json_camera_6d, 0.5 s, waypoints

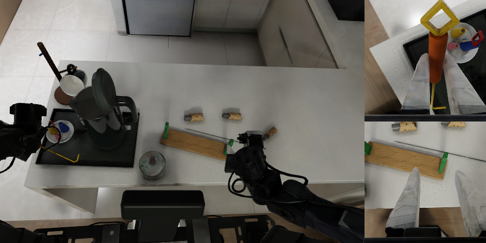R 166 82 698, -8 -37 92, 99 3 10, 38. L -481 61 721, -53 5 84, 42 -85 32, 16. Camera 871, 9 -48 -87
{"right": {"position": [0.166, 0.082, 0.698], "rotation": [0.061, -0.927, -0.371, 0.995, 0.027, 0.098], "gripper": 0.038}, "left": {"position": [-0.481, 0.061, 0.721], "rotation": [-0.737, -0.520, -0.433, 0.416, -0.853, 0.315], "gripper": 0.016}}

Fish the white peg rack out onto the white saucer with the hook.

{"right": {"position": [0.011, 0.076, 0.731], "rotation": [0.008, -0.999, -0.046, 0.995, 0.004, 0.096], "gripper": 0.038}, "left": {"position": [-0.476, 0.140, 0.768], "rotation": [-0.977, -0.198, -0.083, 0.148, -0.900, 0.410], "gripper": 0.000}}
